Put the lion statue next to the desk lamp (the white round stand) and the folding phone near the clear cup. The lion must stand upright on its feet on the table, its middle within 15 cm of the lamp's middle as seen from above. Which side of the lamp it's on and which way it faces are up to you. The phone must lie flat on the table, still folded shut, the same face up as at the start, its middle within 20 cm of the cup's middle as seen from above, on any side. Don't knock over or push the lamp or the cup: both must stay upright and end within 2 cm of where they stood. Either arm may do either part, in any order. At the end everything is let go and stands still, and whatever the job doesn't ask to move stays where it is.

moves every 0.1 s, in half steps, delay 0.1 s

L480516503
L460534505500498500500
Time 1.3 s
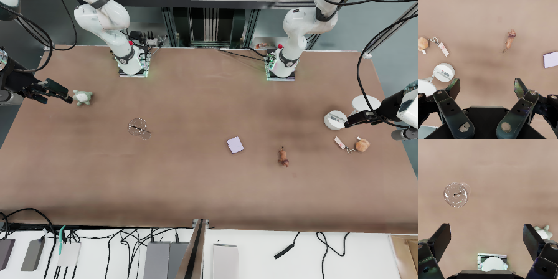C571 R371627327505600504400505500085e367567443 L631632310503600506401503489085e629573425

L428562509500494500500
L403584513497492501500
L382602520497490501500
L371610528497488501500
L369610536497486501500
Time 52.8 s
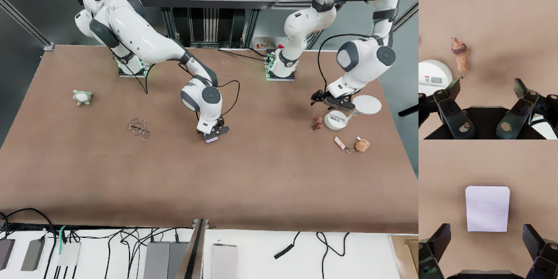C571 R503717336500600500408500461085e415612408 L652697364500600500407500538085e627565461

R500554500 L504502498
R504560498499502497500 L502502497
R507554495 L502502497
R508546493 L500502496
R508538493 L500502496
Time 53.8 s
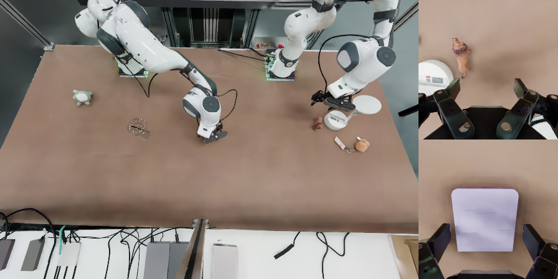C571 R502732337498600501407499462085e417619406 L653697364500600500408500538085e627565460

R508516493
R507516495
R507514495
R506512494
R506512494
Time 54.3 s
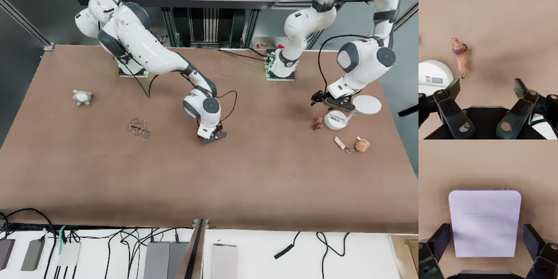C571 R502734337498600501407499462085e418620406 L653697364500600500407500538085e627565460

R506508494
R507506495
R507504495
R507502495
R507502495
R507502495
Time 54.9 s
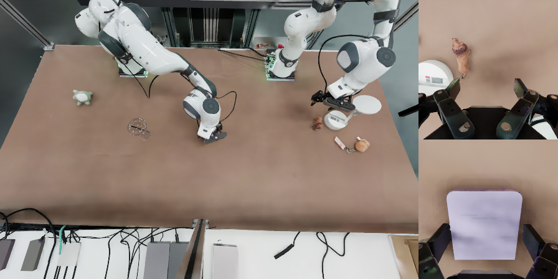C571 R502735337499600501407499462085e418620405 L653697364500600500407500538085e627565460

R505502496
hold
hold
hold
hold
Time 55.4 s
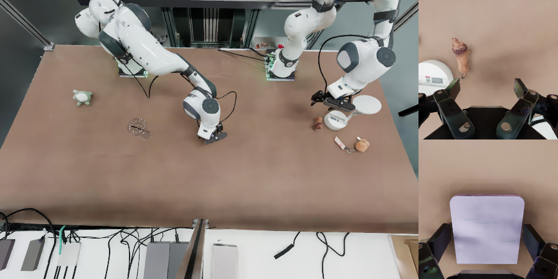C571 R503735336500600500407500462085e418620405 L653697364500600500407500538085e627565460

hold
R498500503500500500460
R498500503500500500460
R496500502500500500460
R496500502500500500460
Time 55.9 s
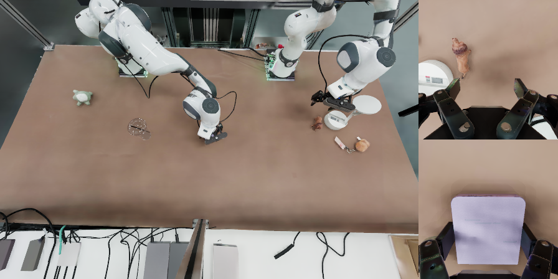C571 R503735336500600500407500462075e418620405 L653697364500600500407500538085e627565460

R496500502500500500460
R496500502500500500460
R496500502
R496500502
R496500502
R496500502
R496486502
R496470502
R496450502
R495432504
R494436506
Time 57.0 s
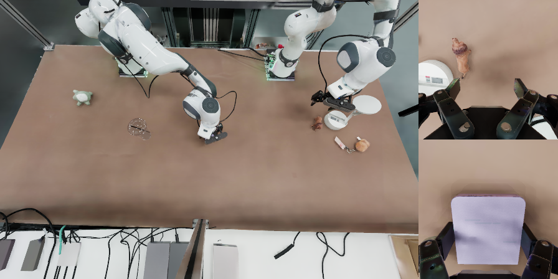C571 R504733336501600499407501462075e418619406 L653697364500600500407500538085e627565460

R491448508
R489464512
R489478512504500505490
R492484509
R493488508
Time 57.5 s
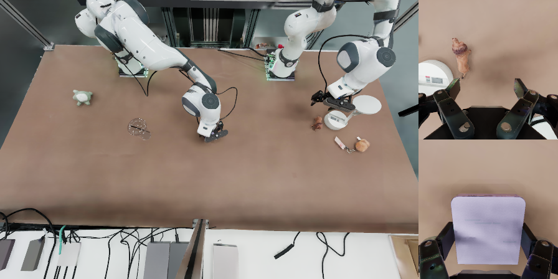C571 R503728336500600498407500462075e417616407 L652697364500600500407500538085e627565460

R496488507
R497488505
R497488505
R497486505
R497486505
R497486505
R497486505
R497486505
R498488503
R501490503
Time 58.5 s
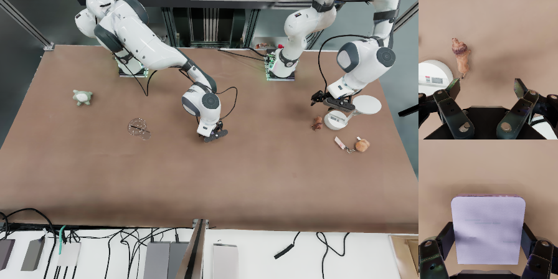C571 R503727336499600499407499462075e417616407 L652697364500600500407500538085e627565460

R502496504
R502500504
R502502504
R502502504
R502502504
R502502504
R502502504
R503502502
R503500502
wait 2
R481488512503492499490
R459476523503480499490
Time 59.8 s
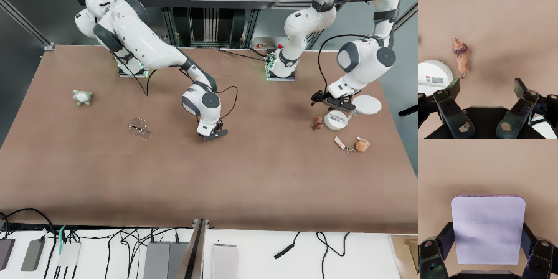C571 R502727337499600499408499462075e415613407 L652697364500600500407500538085e627565460

R419474541503462499490
R383472555501446498490
R358478567499434497490
R344482572497428498490
R342486576497424498490
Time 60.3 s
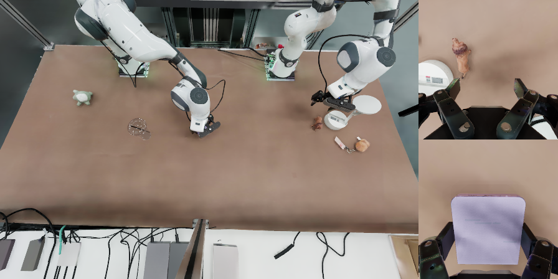C571 R486724345499600502423501437075e405600410 L652697364500600500407500538085e627565460

R346488576497424498490
R356490570495426497490
R365492563495428497490
R376496551493434496490
R387500541493440496490
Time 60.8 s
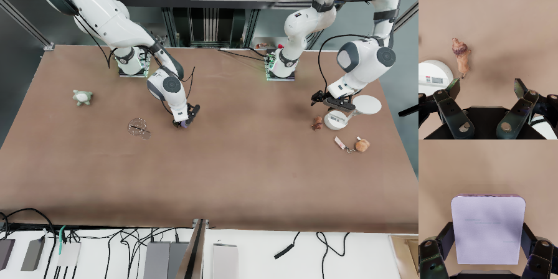C571 R461725357498600503454502411075e392586416 L652697364500600500407500538085e627565460

R401506529493450496490
R413512519493456496490
R433518505493466496490
R447524495494472494490
R466526483494480494490
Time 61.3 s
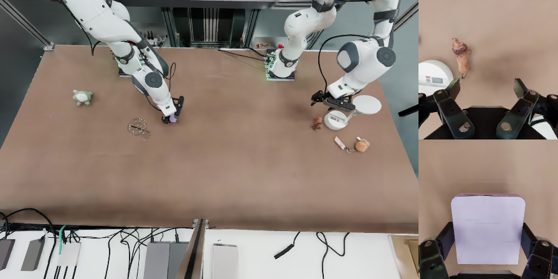C571 R440730365498600503481502402075e384580420 L652697364500600500407500538085e627565460

R478528474494486494490
R490526469494492494490
R500526468494494494490
R508520470496494495490
R511514472496494495490
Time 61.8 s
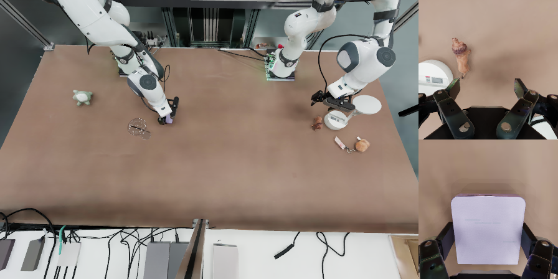C571 R435734365498600502483502401075e382580418 L652697364500600500407500538085e627565460

R516508472496494495490
R517504470494494494490
R517504470494494494490
R517504470494494494490
R516504472494494494490
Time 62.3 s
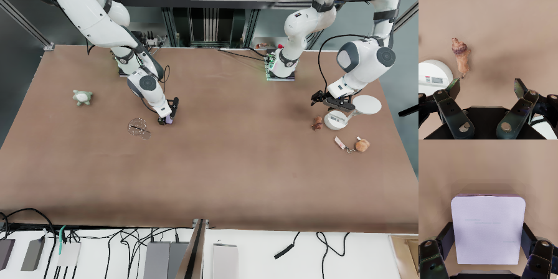C571 R435734365498600503483502401075e382581418 L652697364500600500407500538085e627565460

R516504472496494495490
R512506475498494496490
R511504476497494498490
R511504476497496498490
R513504477
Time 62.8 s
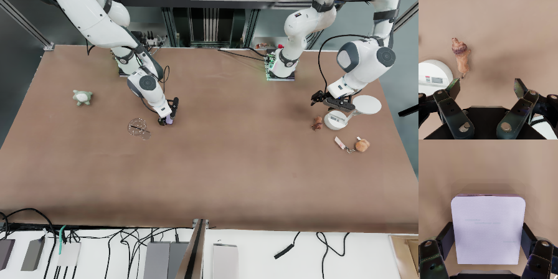C571 R435734364499600501485501401075e382581417 L652697364500600500407500538085e627565460

R513504477
R515504478
R515504478
R515504478
R515504478
R515504478
R513504482
R510504487
